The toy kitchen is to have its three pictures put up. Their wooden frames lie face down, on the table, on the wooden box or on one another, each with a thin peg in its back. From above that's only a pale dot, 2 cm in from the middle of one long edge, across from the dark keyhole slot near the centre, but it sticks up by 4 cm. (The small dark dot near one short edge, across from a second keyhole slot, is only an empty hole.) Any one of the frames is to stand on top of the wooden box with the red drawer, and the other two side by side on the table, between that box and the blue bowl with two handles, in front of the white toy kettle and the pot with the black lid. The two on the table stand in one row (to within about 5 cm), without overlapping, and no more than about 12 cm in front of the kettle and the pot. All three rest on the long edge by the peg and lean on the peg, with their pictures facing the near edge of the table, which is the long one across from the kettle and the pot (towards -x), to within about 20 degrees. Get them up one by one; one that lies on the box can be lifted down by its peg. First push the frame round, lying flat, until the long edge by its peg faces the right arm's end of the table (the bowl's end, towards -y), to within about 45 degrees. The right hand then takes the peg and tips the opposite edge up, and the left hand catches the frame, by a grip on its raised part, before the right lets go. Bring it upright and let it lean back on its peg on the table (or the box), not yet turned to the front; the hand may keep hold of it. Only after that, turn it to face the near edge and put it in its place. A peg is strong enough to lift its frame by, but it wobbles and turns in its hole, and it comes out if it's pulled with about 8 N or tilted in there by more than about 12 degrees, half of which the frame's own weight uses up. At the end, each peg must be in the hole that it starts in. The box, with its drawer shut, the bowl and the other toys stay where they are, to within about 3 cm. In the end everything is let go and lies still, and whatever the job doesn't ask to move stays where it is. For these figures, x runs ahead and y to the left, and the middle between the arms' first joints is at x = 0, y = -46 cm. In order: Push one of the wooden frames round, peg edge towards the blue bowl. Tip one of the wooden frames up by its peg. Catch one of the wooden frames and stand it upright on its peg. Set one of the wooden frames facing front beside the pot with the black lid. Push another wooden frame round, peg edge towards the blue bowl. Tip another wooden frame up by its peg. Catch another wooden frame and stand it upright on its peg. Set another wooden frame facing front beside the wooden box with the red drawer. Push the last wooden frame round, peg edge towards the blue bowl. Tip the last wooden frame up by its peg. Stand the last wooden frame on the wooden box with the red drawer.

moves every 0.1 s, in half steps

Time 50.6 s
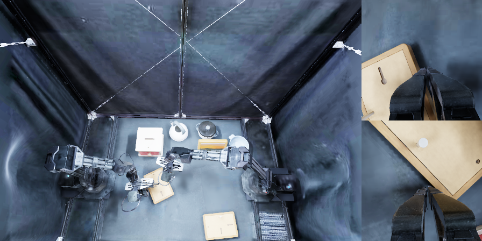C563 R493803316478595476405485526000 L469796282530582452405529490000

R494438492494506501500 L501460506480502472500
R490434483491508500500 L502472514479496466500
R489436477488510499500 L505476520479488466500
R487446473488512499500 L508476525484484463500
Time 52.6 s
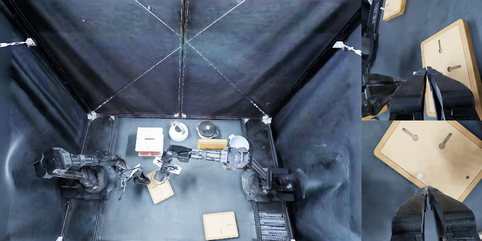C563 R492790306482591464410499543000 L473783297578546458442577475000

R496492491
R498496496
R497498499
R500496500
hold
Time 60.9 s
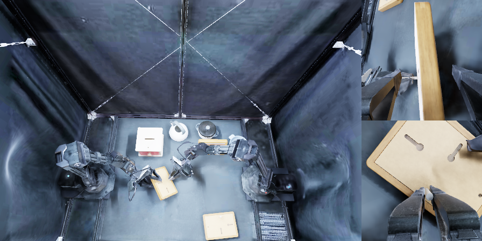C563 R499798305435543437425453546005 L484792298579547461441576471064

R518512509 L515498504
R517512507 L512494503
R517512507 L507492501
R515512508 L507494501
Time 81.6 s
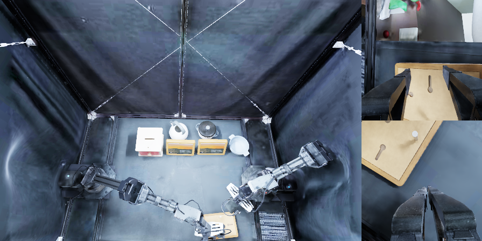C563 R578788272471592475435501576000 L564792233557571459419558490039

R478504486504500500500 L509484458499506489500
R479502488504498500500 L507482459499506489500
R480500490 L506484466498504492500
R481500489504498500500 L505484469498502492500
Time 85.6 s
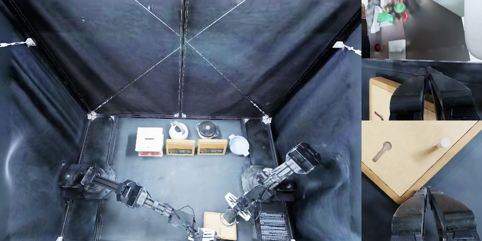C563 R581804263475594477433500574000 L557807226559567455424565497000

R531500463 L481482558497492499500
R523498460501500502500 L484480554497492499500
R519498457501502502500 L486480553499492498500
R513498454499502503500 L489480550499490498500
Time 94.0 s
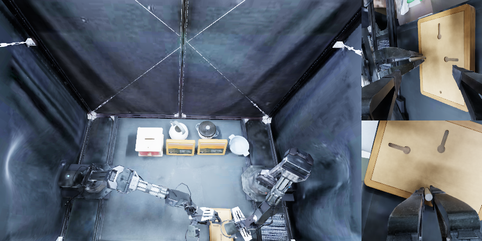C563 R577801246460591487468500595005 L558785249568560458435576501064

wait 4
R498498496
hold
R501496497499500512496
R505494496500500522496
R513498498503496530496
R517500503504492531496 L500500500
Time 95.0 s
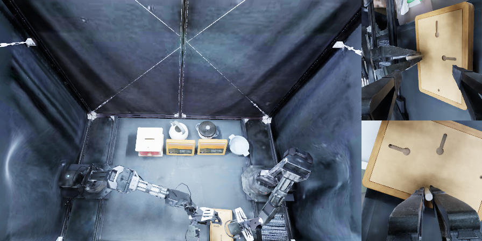C563 R577799245451586487472499596005 L558785249568560458435576501064

R515502504505492533496
R514504506507494532496 L503500501500502500500
R512504507509494533496
R512504507509494533496 L504500503
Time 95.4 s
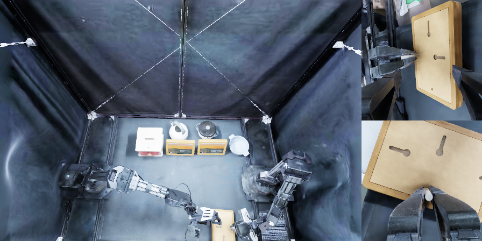C563 R581799245434574486471493596005 L558785249568560457434575502064

R513504509508496534496 L505500502
R511504510508496534496 L504500500
R511504510508496534496 L504498498502502499500
R510502511508498534496 L504504498
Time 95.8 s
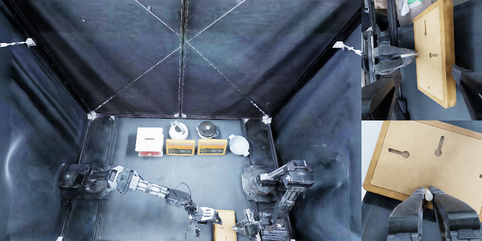C563 R583799244422561487473487595005 L559784249568559457435576503064

R512504512508498534496 L502506499500502500500
R512504512508498534496 L502508499
R513506514508498534496 L501508502
R512506512508498531496 L503504501500502500500
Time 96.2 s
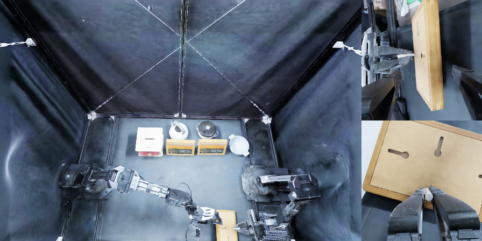C563 R585798244411544487477481595005 L559785249568560456435576503064

R512510512508498521496 L514516498
R510514511507500510496 L530524497
R507514510 L524520495
R507514510 L523522498
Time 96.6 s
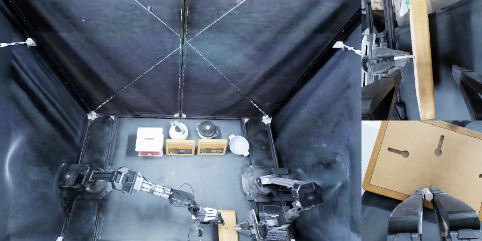C563 R586798244408537487478478595005 L562788248567560456435576503064

R508516512 L525514497
R510516511 L525520497
R510516511 L517510498
R510516511 L516506501
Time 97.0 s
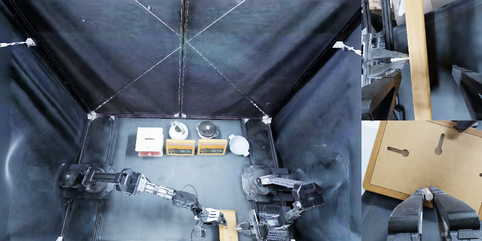C563 R587798244408537488479478595005 L566792248567560456435576504064

R509516509 L517500498
R509516509 L518502500
R508514512 L518502500
R507514510 L517498498
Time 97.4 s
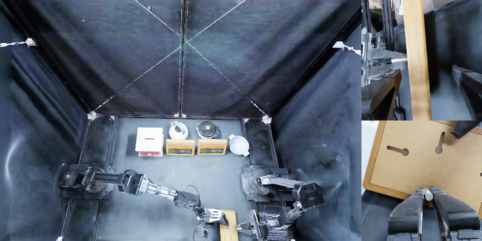C563 R587798244408537488479478595005 L569793247567560456435576503064

R510514511 L517500498
R507514510 L513500498
R507514510 L507494501
R505514511 L503492501
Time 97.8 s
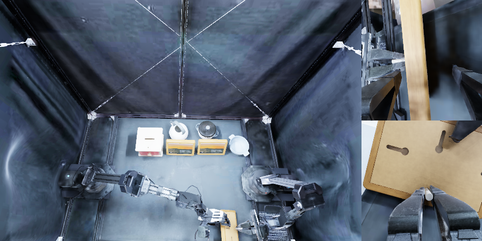C563 R588798244408537488479478595005 L571793247567560456435576504064

R505514511 L501494502
R504514509 L500496500
R504514509 L502494499
R503512512 L500494500
R505514511 L501494502
R504514509 L501494502
R504514509 L502496499
R503512512
R504514509 L500496500
R505514511 L501496502
R504512509 L500496500
R504512509
R504514509 L500498500500500500460
R504514509 L500494500500500500460
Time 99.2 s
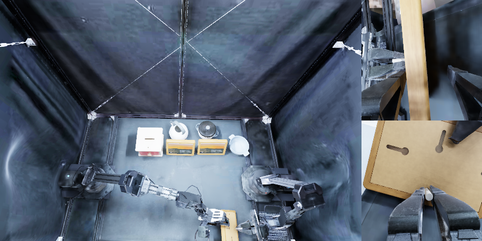C563 R588798244408537488479478595005 L571793247567559456435576503041

R505514511 L499500498501500502460
R504514509 L497502499501500502477
R506514508 L497504499501502502488
R506514508 L497504499501502502489
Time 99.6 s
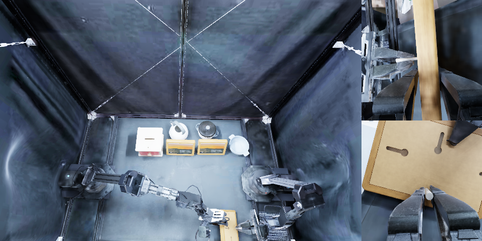C563 R587798245408536489479477595005 L572792247568559456435576503021

R506514508 L497506499501502502489
R508514507 L496506497
R508514507 L496504497
R508514507 L496508497
R508516507 L496506497
R508514507 L496504497
R507514505 L497506499
R508514507 L496504497
R508514507 L496506497
R508514507 L496508497
R508514507 L496506497
R506514508 L496504497
R508514507 L496506497
R504508505502498499536 L496504497
R503502501500498500536 L496506497
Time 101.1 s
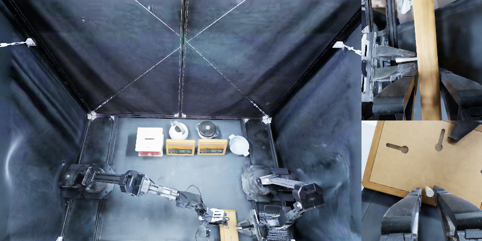C563 R588799245408538489479478595023 L572792248568559456435576503021

R501498502500500500526 L496506497
R499498503501500502507 L496508497
R521478507 L496508497
R544458508 L497506499
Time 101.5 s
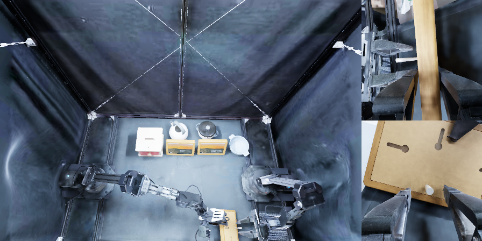C563 R590797245408538489479477595039 L571792248568559456435576503021

R554450507 L497506499
R542426509 L484486508501500515490
R526404512 L470466517500500531490
R510428511 L453456532501500539490
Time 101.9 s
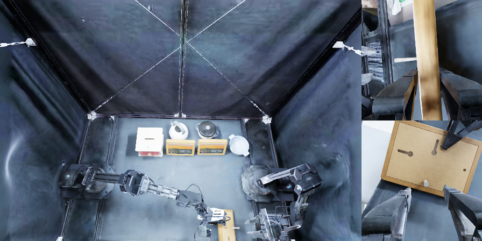C563 R597786245408538488478477595039 L569791248562565456428570503021

R503466507 L444452545500498538490
R500492504 L457458536501498524490
R499496503 L455460540499498521490
R499498503 L447456541499498521490
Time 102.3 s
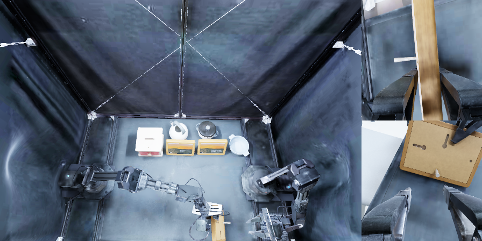C563 R597782246408538489479478595039 L557788255544579457414550505021

L447456537498496519490
L446456539498496519490
L439456538498496519490
L447460537497498517490
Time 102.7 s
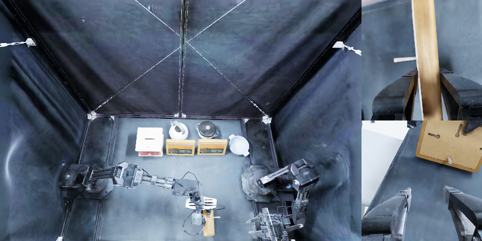C563 R597782246408537489479478595039 L546785261532585457407537504021

L446464539497496517490
L439468540498496519490
L446470535496496515490
L442472537497496517490
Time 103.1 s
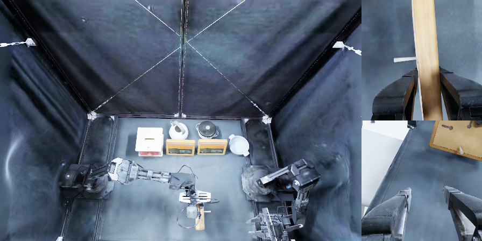C563 R597782246408537488479477595039 L536782268521588458403525504021

L438474537498498519490
L442480532497498517490
L441482535497496517490
L437484539497496521490
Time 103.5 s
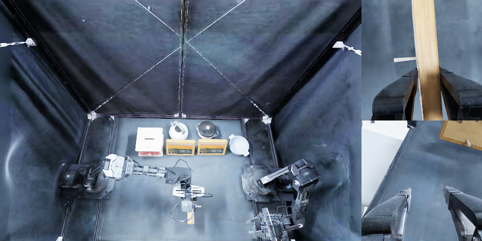C563 R597782246408537488479477595039 L525781274509590458401512503021

L443486534496496520490
L440492536497498521490
L436496538499498525490
L443496534498498523490
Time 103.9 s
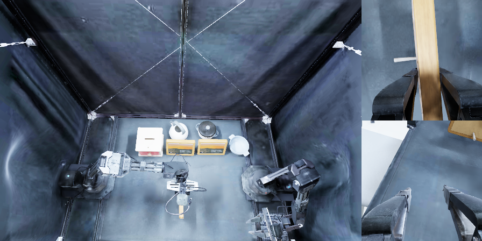C563 R597782246408537488479477595039 L514781280496590457400497503021

L449500533498496523490
L457502530498496523490
L463504525499498521490
L470506521499498516490
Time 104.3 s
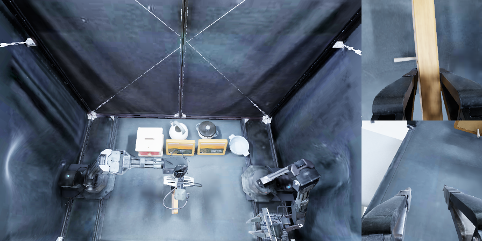C563 R597782246408537489479477595039 L506781285484589457401484502021

L479508512499500512490
L486512509497498512490
L488516508498498514490
L492520511499498516490
